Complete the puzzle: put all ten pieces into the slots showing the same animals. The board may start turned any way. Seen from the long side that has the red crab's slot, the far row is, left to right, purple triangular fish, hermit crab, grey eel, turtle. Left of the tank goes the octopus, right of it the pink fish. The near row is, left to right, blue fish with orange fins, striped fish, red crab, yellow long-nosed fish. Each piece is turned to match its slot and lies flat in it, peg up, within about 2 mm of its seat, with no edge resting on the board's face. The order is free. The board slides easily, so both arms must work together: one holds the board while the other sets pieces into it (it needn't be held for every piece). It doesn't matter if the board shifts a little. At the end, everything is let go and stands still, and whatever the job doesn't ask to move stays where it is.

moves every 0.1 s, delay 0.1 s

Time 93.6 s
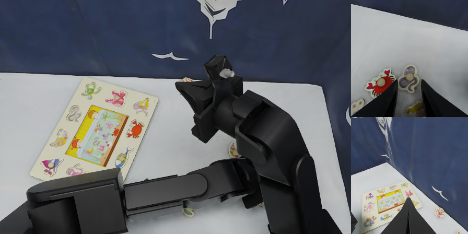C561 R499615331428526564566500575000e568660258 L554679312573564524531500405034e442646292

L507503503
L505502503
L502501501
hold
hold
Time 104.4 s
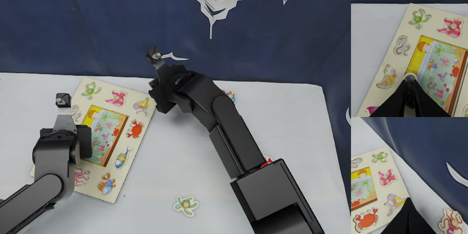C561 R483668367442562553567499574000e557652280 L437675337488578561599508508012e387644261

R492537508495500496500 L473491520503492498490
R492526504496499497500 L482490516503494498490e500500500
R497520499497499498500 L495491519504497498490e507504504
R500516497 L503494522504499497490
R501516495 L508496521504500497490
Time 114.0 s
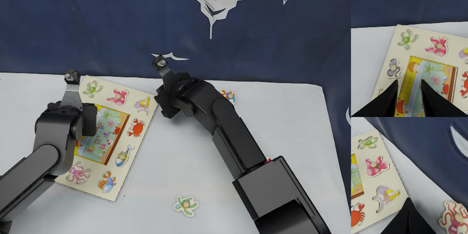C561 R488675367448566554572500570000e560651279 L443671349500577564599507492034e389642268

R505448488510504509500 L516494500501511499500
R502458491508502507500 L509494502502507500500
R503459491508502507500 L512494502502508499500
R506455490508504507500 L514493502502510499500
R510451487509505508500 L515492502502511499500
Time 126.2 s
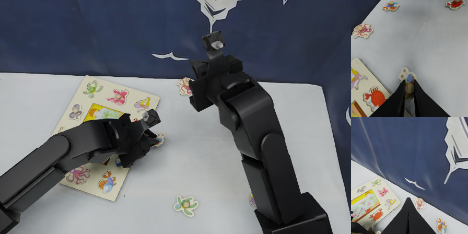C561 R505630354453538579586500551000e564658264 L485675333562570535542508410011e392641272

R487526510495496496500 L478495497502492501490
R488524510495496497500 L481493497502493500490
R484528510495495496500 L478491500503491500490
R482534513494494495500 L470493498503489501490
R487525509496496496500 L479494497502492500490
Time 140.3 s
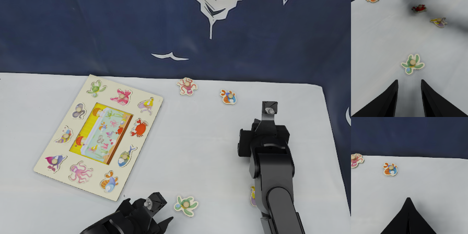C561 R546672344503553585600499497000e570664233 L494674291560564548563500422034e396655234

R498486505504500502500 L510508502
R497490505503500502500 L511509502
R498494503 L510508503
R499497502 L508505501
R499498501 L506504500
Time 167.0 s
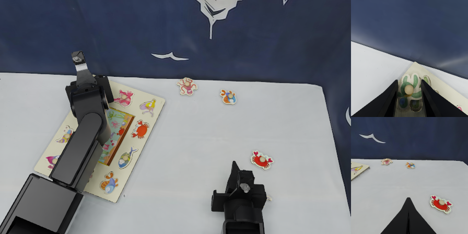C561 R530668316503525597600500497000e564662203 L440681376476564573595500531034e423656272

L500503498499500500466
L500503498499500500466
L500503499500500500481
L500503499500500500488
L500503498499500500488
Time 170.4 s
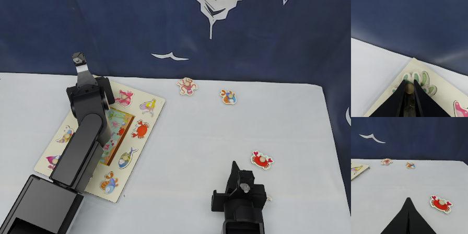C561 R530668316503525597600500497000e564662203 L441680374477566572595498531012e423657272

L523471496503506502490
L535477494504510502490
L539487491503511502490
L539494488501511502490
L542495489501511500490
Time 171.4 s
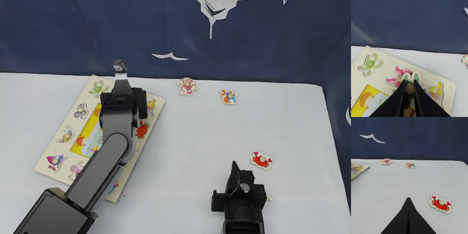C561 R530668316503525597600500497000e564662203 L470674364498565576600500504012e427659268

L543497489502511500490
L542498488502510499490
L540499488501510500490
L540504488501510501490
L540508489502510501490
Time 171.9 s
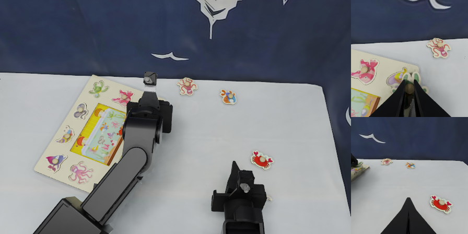C561 R530668316503525597600500497000e564662203 L487676358509564576599499489012e432661266

L533511490501508501490
L517519493499504501490
L507521498
L503520499
L503516499
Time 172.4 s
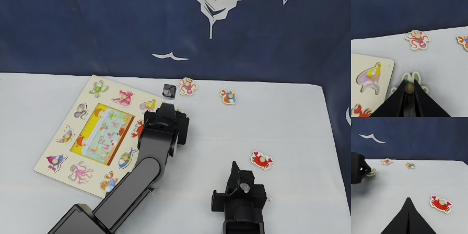C561 R530668316503525597600500497000e564662203 L495683355515563576598499481012e436662264

L504507500e498498505
L504503500e498498506
L505503500500502502514
L501503502500502502514
L501503502500502502512
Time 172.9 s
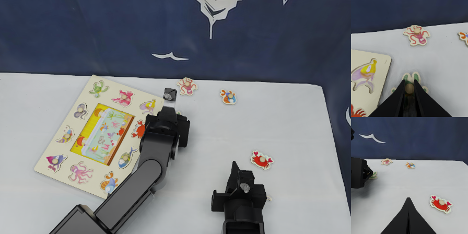C561 R530668316503525597600500497000e564662203 L496684354516563576598498481018e436662264

L500500502
L499501502
L499501502
L498501501
L498494498
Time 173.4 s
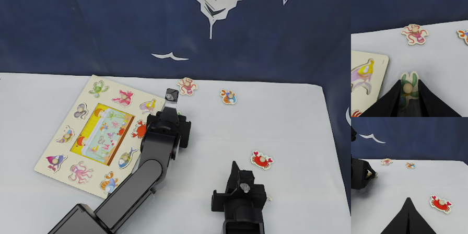C561 R530668316503525597600500497000e564662203 L497684354517563576598499480025e435662265

L498487497
L498483491
L499481487
L502483485503501498500
L502488485
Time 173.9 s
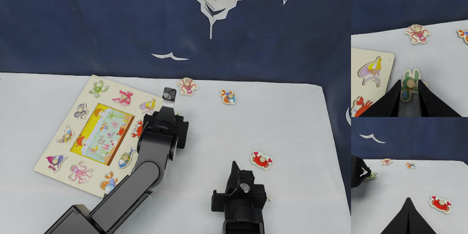C561 R530668316503525597600500497000e564662203 L495681351515565575598500480025e433662264

L502489488
L501489490
L502489491
L501490491
L502490491
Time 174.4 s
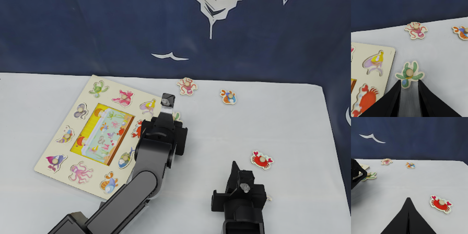C561 R530668316503525597600500497000e564662203 L494679347515564575598500480025e432663261

L501491492
L502492495
L502493497
L502493497
L502493497
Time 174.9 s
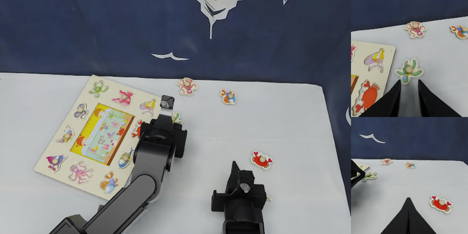C561 R530668316503525597600500497000e564662203 L494678346515564575598500480025e431663260

L502493497
L502496498
L501498499
hold
hold
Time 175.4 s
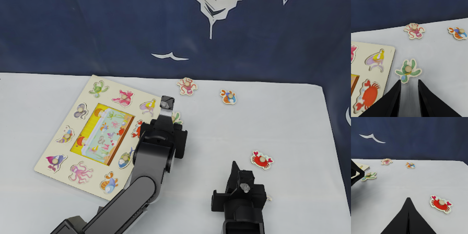C561 R530668316503525597600500497000e564662203 L494677345516563576598500479025e431663259

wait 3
L499489492499499500510
L497478485499499500510
L499480484501501499505
L496490487
L496504496
L500508505
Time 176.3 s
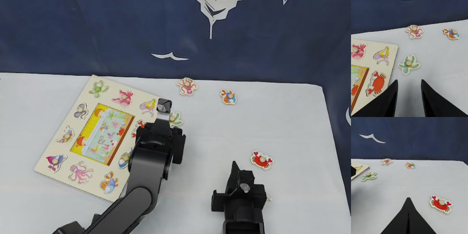C561 R530668316503525597600500497000e564662203 L493671339515563576598500480034e430664257

L501509510
L501511510
L500506510
L501503511
L502502511
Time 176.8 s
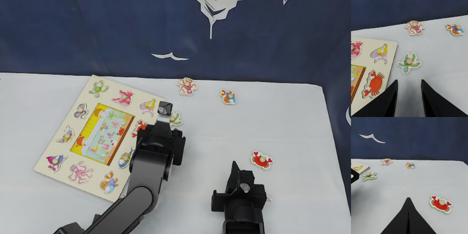C561 R530668316503525597600500497000e564662203 L493675340515564575598501479034e430664257

L503504511
L503503511
L502501509
L500499508
L500498507
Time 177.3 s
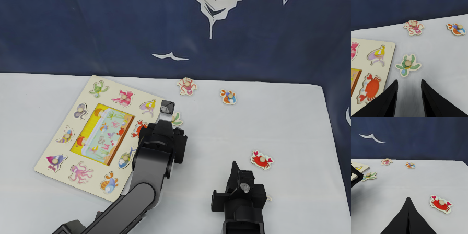C561 R530668316503525597600500497000e564662203 L494677342515564575598501479034e430664258

L500498507
L500498507
L500498507
L500498506
L500500503
hold
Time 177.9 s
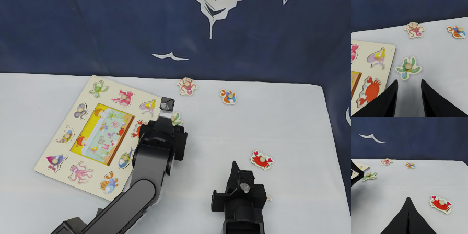C561 R530668316503525597600500497000e564662203 L494676343515564575598500479034e431663259

hold
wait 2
L502504510
L502508518
L500510520
L499508511
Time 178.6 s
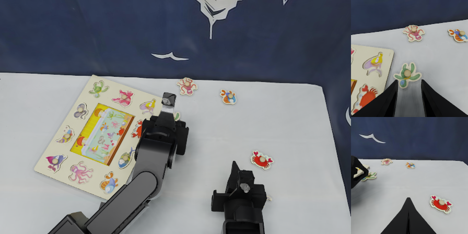C561 R530668316503525597600500497000e564662203 L495678349516563576598500479034e432663262

L500509507
L501508507
L500507508
L500506507
L500504504
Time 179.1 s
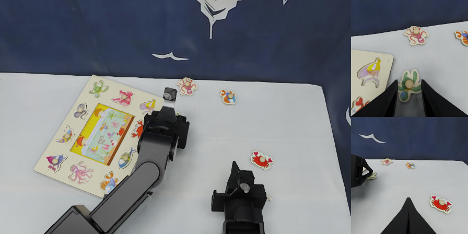C561 R530668316503525597600500497000e564662203 L496681353516564575598500480034e434662265

L500504503
L500505503
L500505502
L500505501
L500504500e497498504
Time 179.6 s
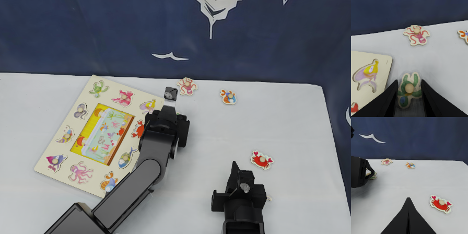C561 R530668316503525597600500497000e564662203 L496683354516564575598500480034e434662265

L500503499e497498504
hold
L499502498500501501465
L499503498500501501465
L498502498500501501481
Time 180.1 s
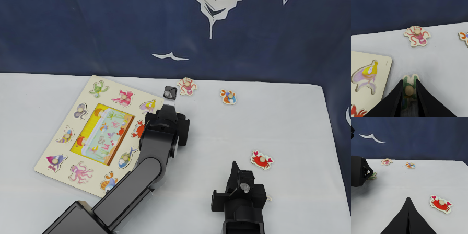C561 R530668316503525597600500497000e564662203 L496683355516564575598499481015e434661266

L498502498499500501488
L498502499499500501488
L499502499500500500488
hold
L499502499
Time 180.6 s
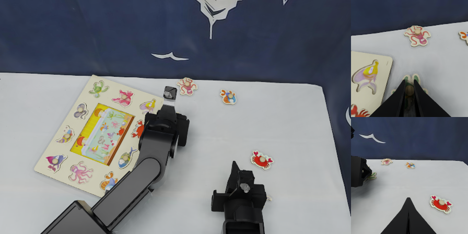C561 R530668316503525597600500497000e564662203 L496683355516564575598499480012e434661267

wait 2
L500492500
L500484500
L499474493
L498463488503500500490
L499476479504501499490
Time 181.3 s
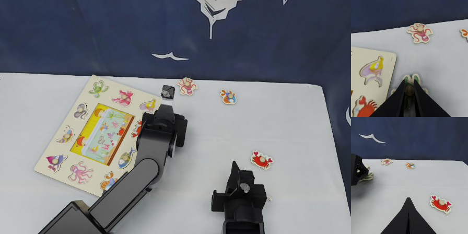C561 R530668316503525597600500497000e564662203 L494680352514567573598500481012e432661266

L498497471504501498490
L498511474
L500516486
L502510501
L502513501
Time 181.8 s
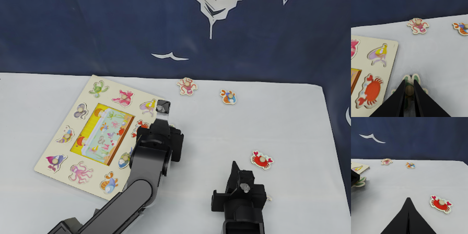C561 R530668316503525597600500497000e564662203 L493679344516563576598499480012e429663259

L501515499
L502509498
L501505497
L502501498499500499514
L503501498499500499514
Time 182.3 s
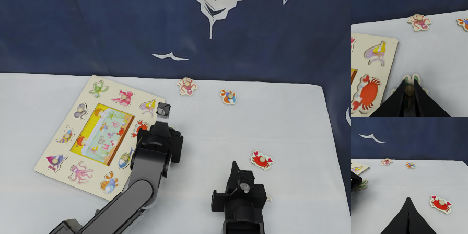C561 R530668316503525597600500497000e564662203 L492683344515564576598500480013e429663259

L502500499500500499512
L502500499
L502501498
L503500499
L502499500
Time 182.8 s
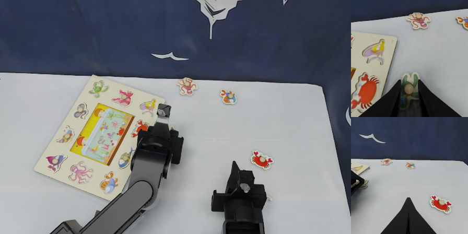C561 R530668316503525597600500497000e564662203 L492684344515564575598500480025e429663258

L502492498
L501485496
L499481491
L497482489
L497489486
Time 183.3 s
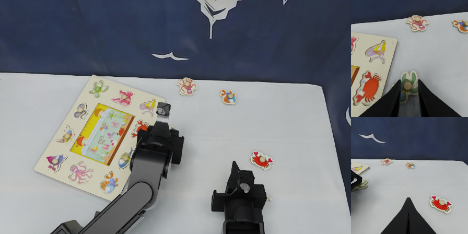C561 R530668316503525597600500497000e564662203 L493680342516565575598498481025e429663258

L496493487
L496493490
L496493492
L496494493
L496494493
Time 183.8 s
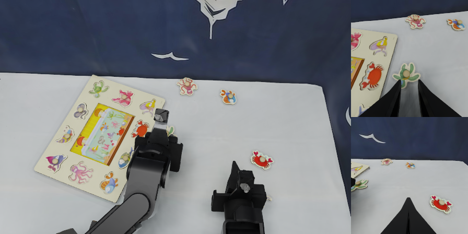C561 R530668316503525597600500497000e564662203 L492677336516564575598498481025e427664254

L496494492
L497495494
L497497497
L497498498
L497498499
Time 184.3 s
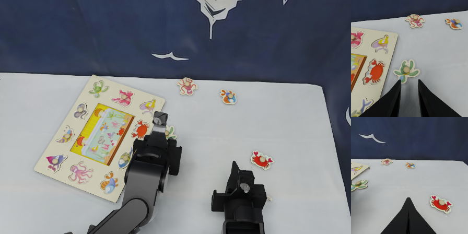C561 R530668316503525597600500497000e564662203 L492676334516564575598498480025e427664253

L497498499
L497498499
L498498499
hold
hold
hold
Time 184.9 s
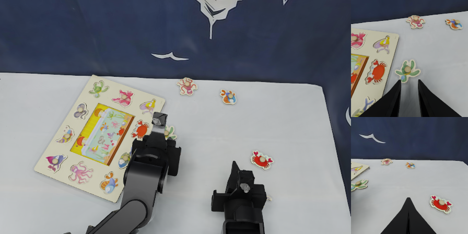C561 R530668316503525597600500497000e564662203 L491675334516564575598499480025e425664253

hold
L495493502500500502500
L491485504500499503500
L485484509503499504500
L483487514504500504500
L482492513503499504500
L485494511502499503500
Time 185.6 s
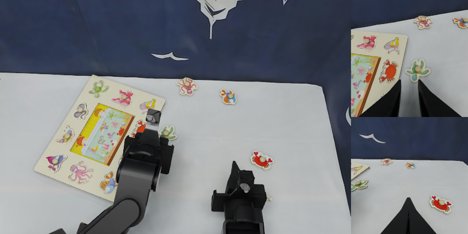C561 R530668316503525597600500497000e564662203 L485673335511565575598506481025e422663255

L489495510502499503500
L489495511502499502500
L490496510502499502500
L490497510
L490497510502499502500
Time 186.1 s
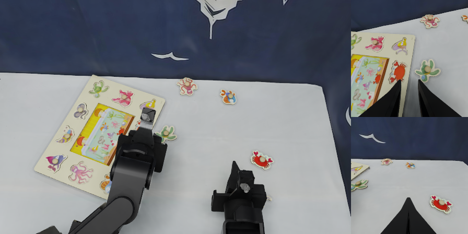C561 R530668316503525597600500497000e564662203 L481673336508564576597511480025e419662256

L489497511502498502500
L491497510
L493497510
L494497510
L494497509
L494497509
L494497509
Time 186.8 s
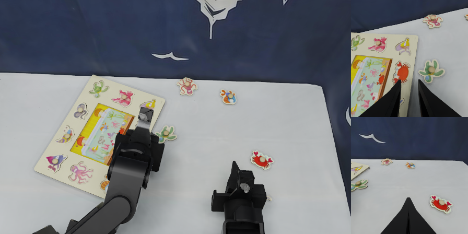C561 R530668316503525597600500497000e564662203 L479673337507563577597512481025e417661256

L496498507
L498500503
hold
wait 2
L498494499500507499510
L496487498500513499510
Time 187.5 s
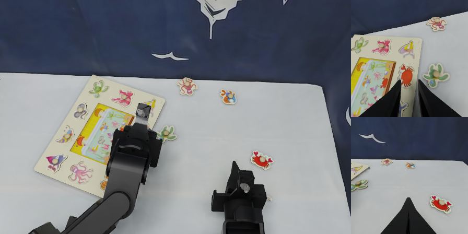C561 R530668316503525597600500497000e564662203 L479673339508564577597512479027e416660257

L490482499503515498505
L495483499503518496500
L495488497502518497500
L494490498501518497500
L494491499501518498500
